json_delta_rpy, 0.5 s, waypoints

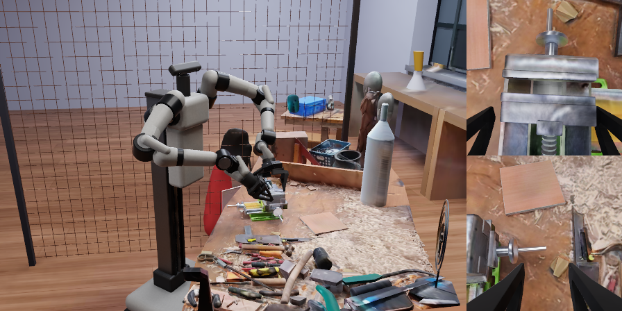R 524 -93 156, 58 47 -67, 64 -77 0, 40. L 465 50 113, 42 -38 -82, -68 -74 0, 89. Base. Camera 1248 -1403 869, -53 78 -34, 83 56 0

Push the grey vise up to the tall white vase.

{"right": {"position": {"x": 1.9, "y": 1.4, "z": -0.6}, "rotation": {"roll": 0.2, "pitch": 0.1, "yaw": 0.0}, "grip": 0.46}, "left": {"position": {"x": -2.3, "y": 6.3, "z": -16.2}, "rotation": {"roll": -0.3, "pitch": 0.5, "yaw": 0.4}, "grip": 1.00}, "base": {"forward": 0.0, "left": 0.0, "turn_left": -0.1}}
